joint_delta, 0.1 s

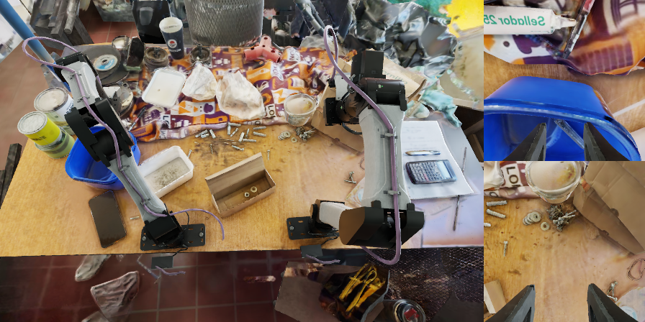R joints -9 66 79 -75 -4 -8, 250 -257 275, 47 0 -88, 0 -100 1, 37. L joints 27 129 121 -83 -2 30, 385 431 126, -2 2 -100, -6 -100 -2, 27. Camera -179 25 874, 45 -3 -89, -7 -100 0

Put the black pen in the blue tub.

R500500500500500500501 L465581611509551627501
